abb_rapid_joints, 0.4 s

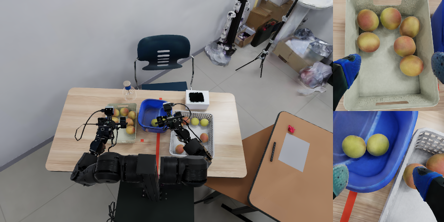R joints 30 19 -42 87 27 -21 -62, 381 -55 158, 57 16 -80, 29 -96 2, 69. L joints -1 -44 9 107 -46 20 48, 342 239 193, 72 -1 -69, 4 -100 6, 79. Camera -185 -45 1231, 49 0 -87, 3 -100 2
T_ROB_R: MoveAbsJ [30.2,18.9,-42.1,87.0,27.4,-21.3,-61.8], vmax, fine, tool0;
T_ROB_R: g_MoveTo 69.5;
T_ROB_L: MoveAbsJ [-1.4,-44.0,9.2,106.9,-45.6,20.3,48.0], vmax, fine, tool0;
T_ROB_L: g_MoveTo 79.2;

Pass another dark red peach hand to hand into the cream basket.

T_ROB_R: MoveAbsJ [26.9,38.8,-37.9,89.2,34.4,8.9,-65.3], vmax, fine, tool0;
T_ROB_R: g_MoveTo 69.7;
T_ROB_L: g_MoveTo 79.8;
